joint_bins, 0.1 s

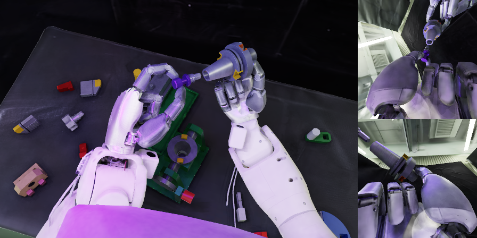R joints 49 -14 32 52 13 46 17, 551 -46 299, 7 14 99, -65 -74 15, 28, tips -44 -76 199, -42 -113 200, -21 -75 99, -2 -79 92, 15 -87 82. L joints 2 -15 67 123 -118 -24 -18, 446 67 334, 68 -73 5, 72 68 13, 15, tips -42 86 194, -42 110 196, -20 75 102, 0 77 96, 19 83 84. Camera 187 3 796, 38 9 -92, 24 -97 0

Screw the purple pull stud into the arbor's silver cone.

128 128 128 128 128 128 128 0 128 128 128 128 128 128 128 128 128 128 128 128 128 128 128 128 129 127 128 127 127 128 0 128 128 128 128 128 128 128 128 128 128 128 128 128 128 128
